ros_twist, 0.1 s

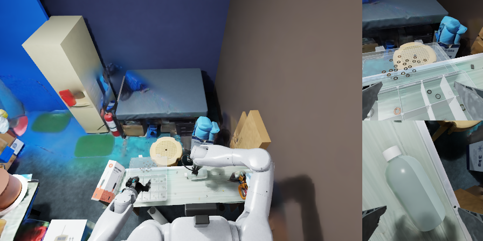R 422 -54 127, 14 -4 -99, 90 -42 15, 82. L 348 296 147, 77 -23 -60, -27 -96 3, 83. Camera -84 77 1257, 63 -2 -78, -4 -100 0

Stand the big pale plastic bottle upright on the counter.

right_twist: {linear: {x: -0.005, y: 0.013, z: -0.027}, angular: {x: -0.13, y: 0.11, z: 0.24}}
right_gripper: {position: 0.082}
left_twist: {linear: {x: 0.000, y: 0.000, z: 0.000}, angular: {x: 0.00, y: 0.00, z: 0.00}}
left_gripper: {position: 0.083}
